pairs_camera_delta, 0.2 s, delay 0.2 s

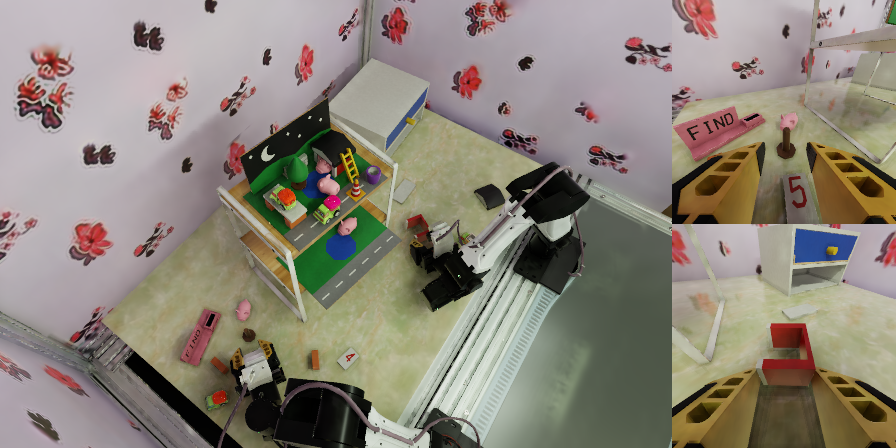R 232 39 1134, -37 -56 74, 91 -38 17, 48. L -189 278 962, -39 -74 55, 92 -34 19, 44. Camera 1024, 0 -52 -86

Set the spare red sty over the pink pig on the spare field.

R: position x=-4 y=-34 z=-107 rotation rx=-1.8 ry=-0.5 rz=-6.1 grip=-10 | L: position x=+0 y=+0 z=+0 grip=-1
